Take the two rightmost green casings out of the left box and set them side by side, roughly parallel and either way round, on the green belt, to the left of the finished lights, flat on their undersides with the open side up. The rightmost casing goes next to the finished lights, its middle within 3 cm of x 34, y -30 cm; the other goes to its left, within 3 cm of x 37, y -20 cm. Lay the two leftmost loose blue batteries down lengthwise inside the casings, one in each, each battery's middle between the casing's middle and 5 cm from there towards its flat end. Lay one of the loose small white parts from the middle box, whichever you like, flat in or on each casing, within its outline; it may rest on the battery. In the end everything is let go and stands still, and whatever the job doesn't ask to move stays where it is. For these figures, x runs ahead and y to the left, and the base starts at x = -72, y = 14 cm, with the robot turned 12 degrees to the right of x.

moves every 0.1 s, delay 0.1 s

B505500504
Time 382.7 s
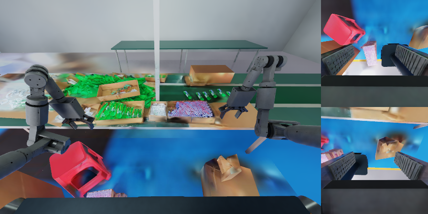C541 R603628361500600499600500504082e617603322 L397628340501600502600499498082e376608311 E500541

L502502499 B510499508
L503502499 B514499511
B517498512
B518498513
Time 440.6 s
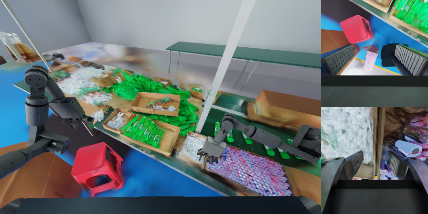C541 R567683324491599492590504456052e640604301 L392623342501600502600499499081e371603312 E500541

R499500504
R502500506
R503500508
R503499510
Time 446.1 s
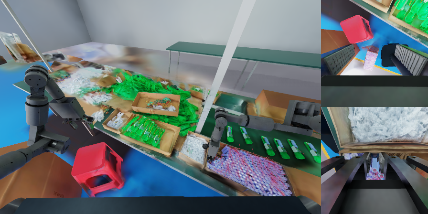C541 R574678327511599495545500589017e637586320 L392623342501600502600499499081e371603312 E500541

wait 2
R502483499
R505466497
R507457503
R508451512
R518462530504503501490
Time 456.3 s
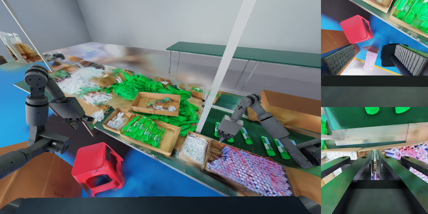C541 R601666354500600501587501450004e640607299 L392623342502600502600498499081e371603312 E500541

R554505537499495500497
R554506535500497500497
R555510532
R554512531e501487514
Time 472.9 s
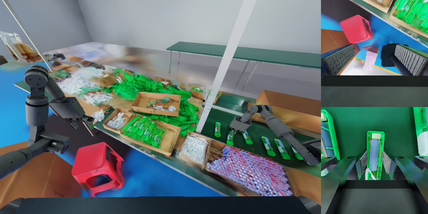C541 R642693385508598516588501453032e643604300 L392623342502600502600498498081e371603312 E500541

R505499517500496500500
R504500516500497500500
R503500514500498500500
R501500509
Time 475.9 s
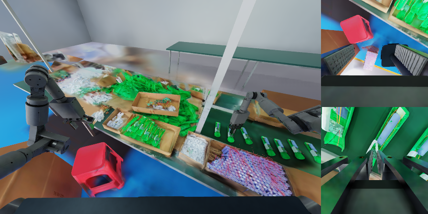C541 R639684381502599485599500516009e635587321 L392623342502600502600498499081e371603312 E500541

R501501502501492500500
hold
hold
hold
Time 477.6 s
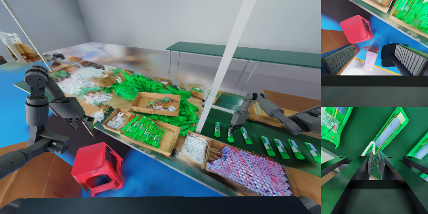C541 R641685381504599487597500525009e635587321 L392623342502600502600498499081e371603312 E500541

R500502500
R499502500
R500502500
R500502500
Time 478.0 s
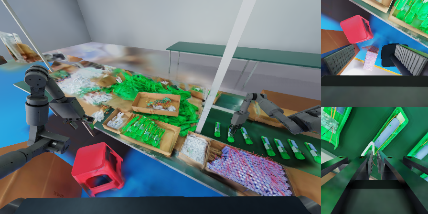C541 R641686381504599487597500525009e635587321 L392623342502600502600498499081e371603312 E500541

hold
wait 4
R499501500
R498501500
R497501500
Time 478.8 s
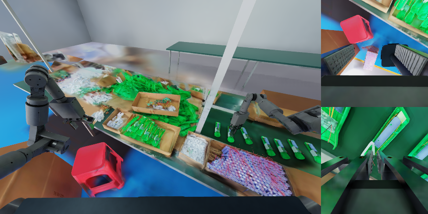C541 R641687381504599487597500525009e635587321 L392623342502600502600498499081e371603312 E500541

R497501499
R499501499
R500502500
hold
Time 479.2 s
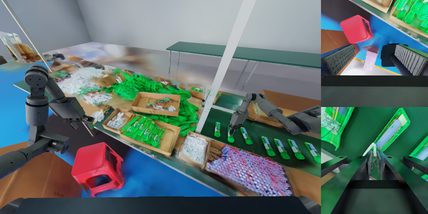C541 R640687382504599487597500526009e634587321 L392623342502600502600498499081e371603312 E500541

hold
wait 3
R499501500
R500502500
hold
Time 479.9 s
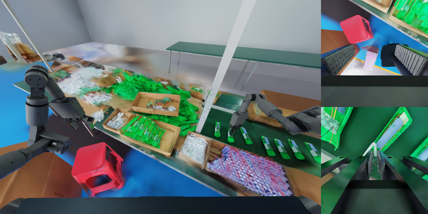C541 R640687381504599487597500525009e634588321 L392623342502600502600498499081e371603312 E500541

R500500500
R499500500500500500491
R499500500500500500491
R500500500500500500494
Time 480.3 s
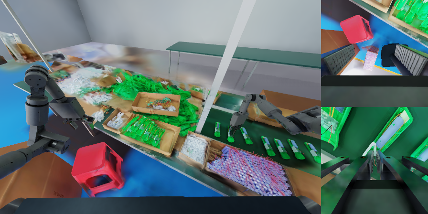C541 R640688381504599487597500525006e634588321 L392623342502600502600498499081e371603312 E500541

R500500500500500500494
R500500500500500500494
hold
R501498498
R501497496
R501496496
R502495494
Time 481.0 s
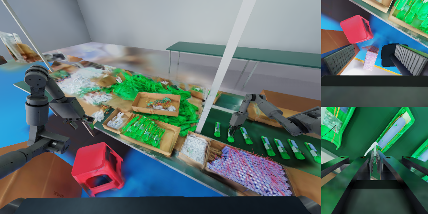C541 R639687380503599487597500526006e636589320 L392623342502600502600498499081e371603312 E500541

R501492495504506502494
R499491496508511505494
R500496493512514508494
R499499491514517509494
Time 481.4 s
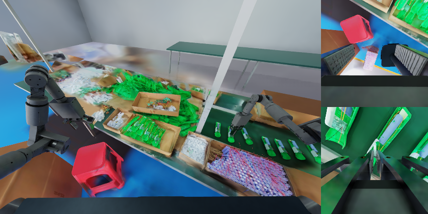C541 R638684379496600495599504515006e644593310 L392623342502600502600498499081e371603312 E500541

R501503489511516508494
R500505491509513507494
R500505494506509504494
R501505495504505502494
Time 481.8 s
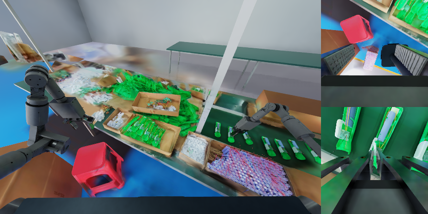C541 R638684376486598514599515494006e654601292 L392623342502600502600498498081e371603312 E500541

R500502498
hold
hold
hold
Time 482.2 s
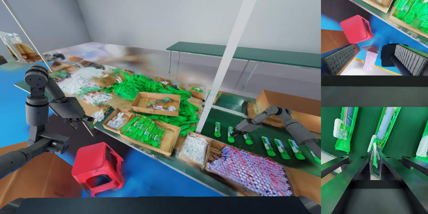C541 R638685375485597517598516492006e654603288 L392623342502600502600498499081e371603312 E500541

R500503499
R499505498
R499505498
R500503499
hold
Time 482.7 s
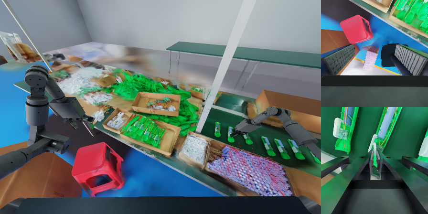C541 R638686375485597518598517491006e654603288 L392623342502600502600498499081e371603312 E500541

R500501500
R500501500500499500514
R500500500500499500510
R500500500500500500508
hold
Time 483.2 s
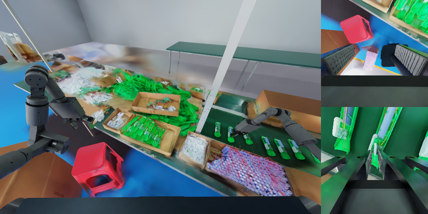C541 R638686375485597518598517492014e654603288 L392623342502600502600498499081e371603312 E500541

hold
hold
hold
R500483499
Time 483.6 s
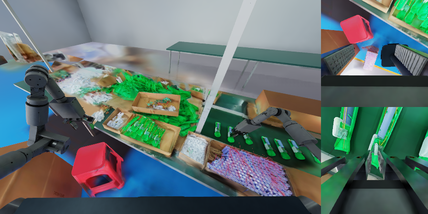C541 R638686375485597518598517492014e654603288 L392623342502600502600498499081e371603312 E500541

R499466497499501500500
R493460484497505497500
R485460471495509495500
R472470467495508496505
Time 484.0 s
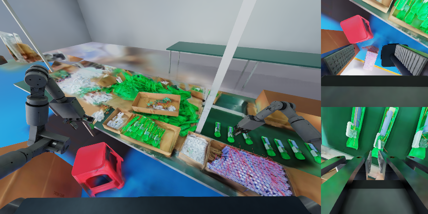C541 R634673370487598515598515485014e657601287 L392623342502600502600498499081e371603312 E500541

R462481467494508496505
R452489475496507497500e479517508
R445495481497504498500e470521512
R441497486498503499500
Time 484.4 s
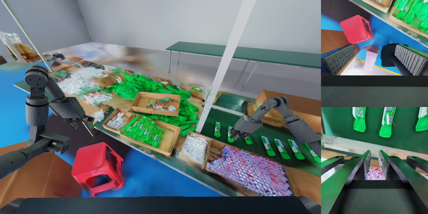C541 R619666356495600507596507471018e653604288 L392623342502600502600498499081e371603312 E500541

R441498488498503499500
R441499490498503499500
R440499492498503499500
R438500495
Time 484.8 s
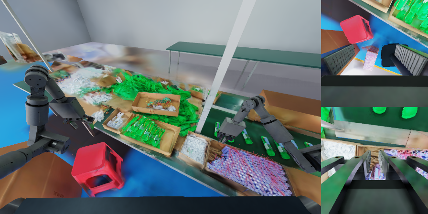C541 R594666350498600503594503465018e638611295 L392623342502600502600498499081e371603312 E500541

R438500498499501500500
R440500501499502499500
R439501504499502500500
R439505504499501500500
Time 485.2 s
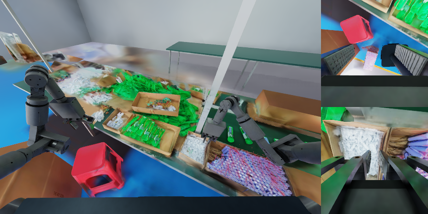C541 R569666349500600502592501462018e617614303 L392623342502600502600498499081e371603312 E500541

R441508504498501500500
R461528502
R481549500e482514482
R495532497e491510486
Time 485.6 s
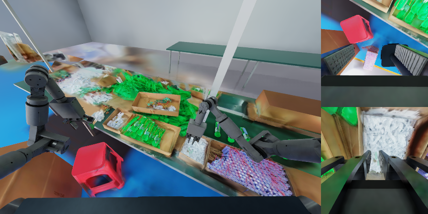C541 R548675352499600502592501460018e600616306 L392623342502600502600498499081e371603312 E500541

R498507496
hold
hold
hold
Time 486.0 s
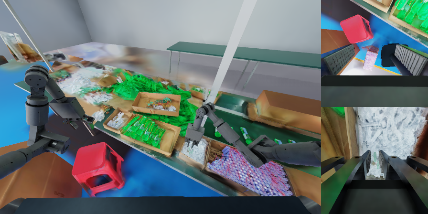C541 R548681350500600499592499460018e599618303 L392623342502600502600498499081e371603312 E500541

R501505500500499499496
R501510501
R500509501
R501507500
R501505499
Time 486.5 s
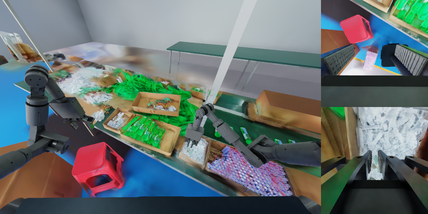C541 R548683351500600501592500461014e599618302 L392623342502600502600498499081e371603312 E500541

R500504499
R500502500
hold
hold
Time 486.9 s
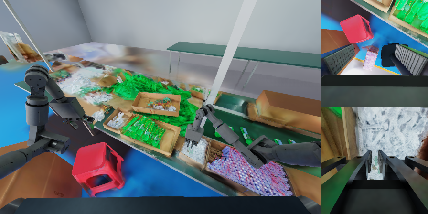C541 R548684351501600501592500461014e599619302 L392623342502600502600498499081e371603312 E500541

hold
R500500499
R500501498
R500502498
R500502497
R500501497
R500501497
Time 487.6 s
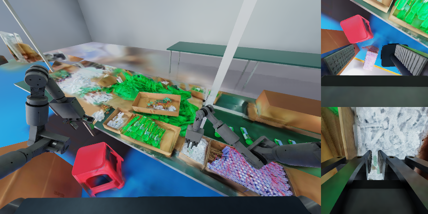C541 R549685351501600501592500461014e599619301 L392623342502600502600498499081e371603312 E500541

R499501498
hold
hold
R500500499500499500495
R500500499500499500495
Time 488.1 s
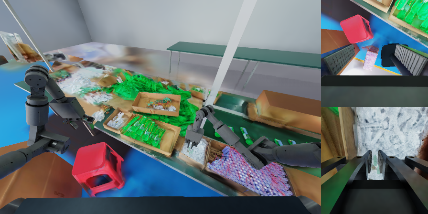C541 R549685351501600501592500461013e599619301 L392623342502600502600498499081e371603312 E500541

hold
hold
hold
hold
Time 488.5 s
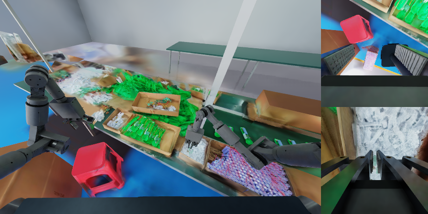C541 R549685350501600501592500462007e599619301 L392623342502600502600498499081e371603312 E500541

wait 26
R500500500500500500492
R500500500500500500492
R500500500500500500494
R500500500500500500494
R500500500500500500494
hold
hold
hold
hold
R500481500
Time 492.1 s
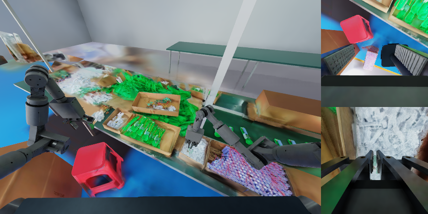C541 R549685350501600501592499462007e599619302 L392623342502600502600498499081e371603312 E500541

R500461500
R511453501
R524451500
R545471498
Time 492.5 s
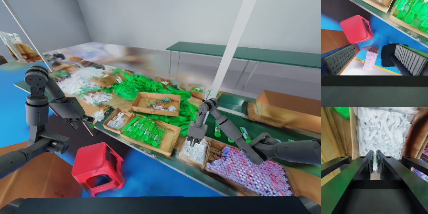C541 R552670348501600499593499462007e602616304 L392623342502600502600498499081e371603312 E500541

R560493497501501500494
R567501499
R567501504500502499494
R562501518e537492491
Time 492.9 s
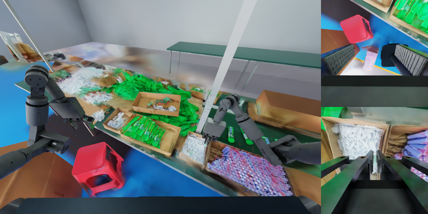C541 R576665348500600500592500461007e619615302 L392623342502600502600498499081e371603312 E500541

R558502531501502499494e528488499
R549503540
R543504547
R538505551
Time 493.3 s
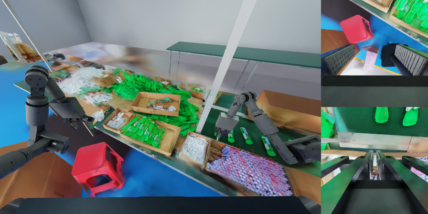C541 R598667362501600500592499460007e631609303 L392623342502600502600498499081e371603312 E500541

R535506552500502500494
R532509554
R530511555
R519529537
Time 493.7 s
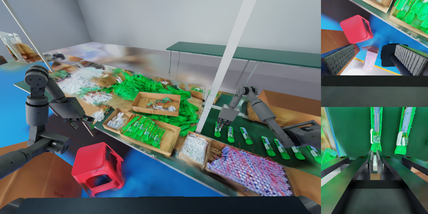C541 R613671386500600501591500458007e630600315 L392623342502600502600498499081e371603312 E500541

R509548521
R503531506
R499505500
R499499502
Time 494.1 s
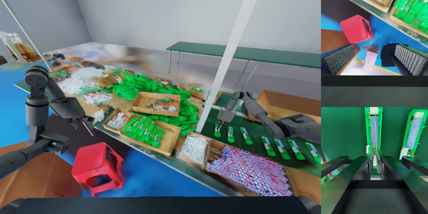C541 R618685393501600499591499458007e624595321 L392623342502600502600498499081e371603312 E500541

hold
hold
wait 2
R503503500
R505507500
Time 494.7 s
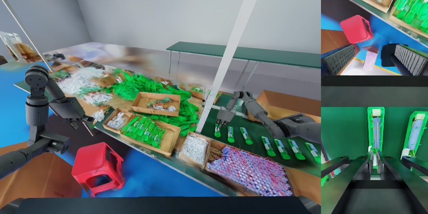C541 R617684394501600500591500458007e624595321 L392623342502600502600498499081e371603312 E500541

R503507499
R500506499
R500504500
hold
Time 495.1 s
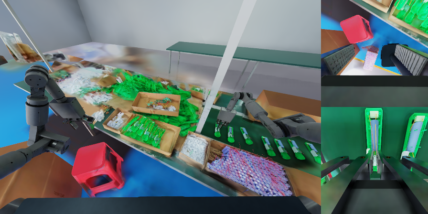C541 R619686394501600501591499458007e624595321 L392623342502600502600498499081e371603312 E500541

R500500500500499500514
R500500500500499500509
R499500500500500500507
hold
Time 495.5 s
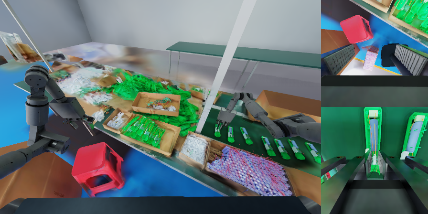C541 R619687394501600501591499459014e624595321 L392623342502600502600498499081e371603312 E500541

hold
hold
R500488500
R500475500
R501464503505500497500
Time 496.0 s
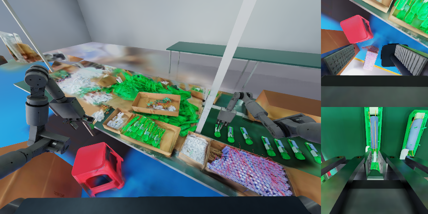C541 R619684393501600500591499459014e625595321 L392623342502600502600498499081e371603312 E500541

R503456506509500495500
R504455507513499494510
R505455508515500492510
R504475503509500495508
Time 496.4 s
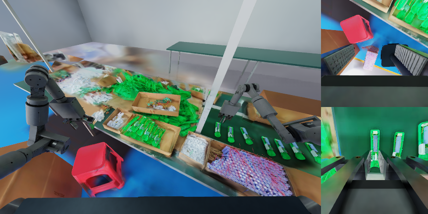C541 R619665397508598515591499459019e632597316 L392623342502600502600498499081e371603312 E500541

R501495501
hold
hold
hold
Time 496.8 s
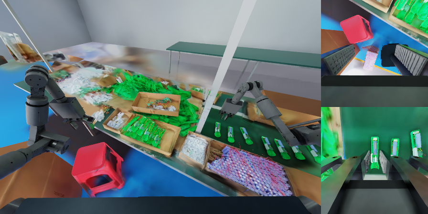C541 R619660398510597521591500458023e635598314 L392623342502600502600498499081e371603312 E500541

hold
hold
hold
hold
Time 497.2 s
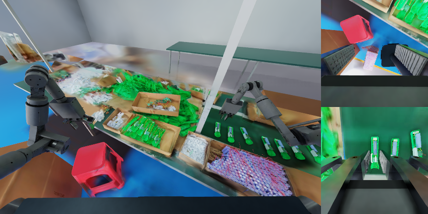C541 R619660398510597521591499458023e635598314 L392623342502600502600498499081e371603312 E500541

hold
hold
hold
hold
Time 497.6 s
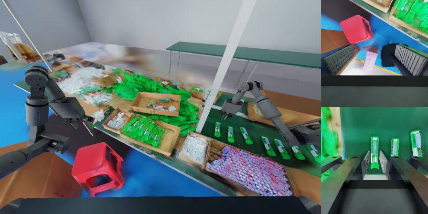C541 R619660398510597521591499458023e635598314 L392623342502600502600498499081e371603312 E500541

hold
hold
hold
hold
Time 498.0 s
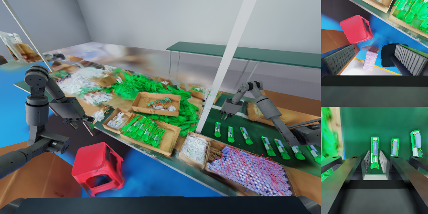C541 R619660398510597521591499458023e635598314 L392623342502600502600498499081e371603312 E500541

done
